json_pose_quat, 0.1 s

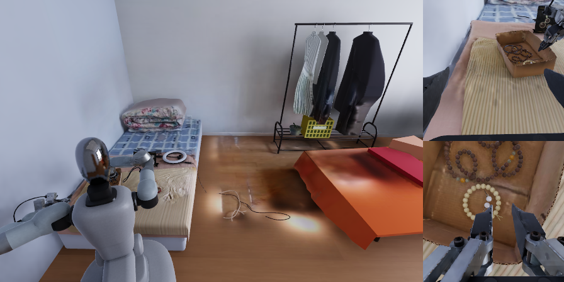R 688 79 88, 42 11 -90, 24 -97 0, 19. L 424 342 248, 93 -23 -28, -24 -97 -2, 92. Camera -924 -256 1275, 82 -29 -49, -33 -94 0
{"right": {"position": [0.688, 0.079, 0.088], "rotation": [0.028, -0.967, -0.119, -0.221], "gripper": 0.019}, "left": {"position": [0.424, 0.342, 0.248], "rotation": [0.067, 0.793, -0.102, 0.597], "gripper": 0.092}}

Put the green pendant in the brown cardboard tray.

{"right": {"position": [0.681, 0.052, 0.116], "rotation": [0.024, -0.971, -0.093, -0.218], "gripper": 0.020}, "left": {"position": [0.424, 0.342, 0.247]}}
